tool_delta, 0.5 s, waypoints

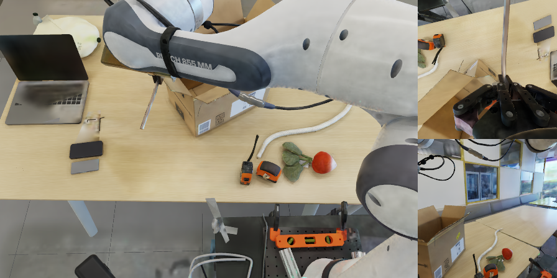R -121 564 459, -2 100 4, -98 -3 22, 9. Camera 972, 1 89 46, 100 -1 0

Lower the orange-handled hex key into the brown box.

R326374492498499560491
